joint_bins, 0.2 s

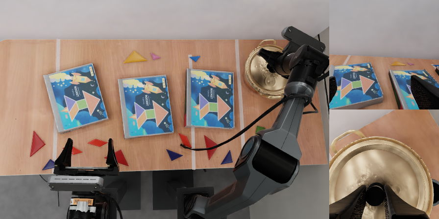R joints -31 119 -101 1 59 -1, 429 -388 112, 29 -15 -95, -48 -88 -1, 23. L joints -2 0 -2 -4 18 -1, 184 150 157, 98 -2 -20, 0 -100 10, 100. Camera 146 5 853, 19 -7 -98, 1 -100 7

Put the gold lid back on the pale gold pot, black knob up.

128 128 129 128 128 128 25 128 128 128 128 128 128 255
